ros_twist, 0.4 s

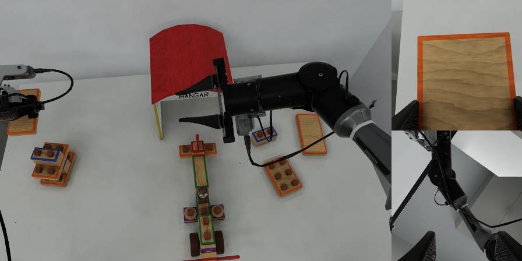R 344 18 325, 9 97 -21, -83 -4 -56, 44. L 521 421 127, 57 5 -82, 1 -100 -5, 63. Camera 31 36 772, 50 -6 -86, -11 -99 0

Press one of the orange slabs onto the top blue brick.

right_twist: {linear: {x: 0.000, y: 0.000, z: 0.000}, angular: {x: 0.00, y: 0.00, z: 0.00}}
right_gripper: {position: 0.045}
left_twist: {linear: {x: -0.130, y: -0.012, z: 0.082}, angular: {x: 0.06, y: -0.02, z: -0.20}}
left_gripper: {position: 0.023}
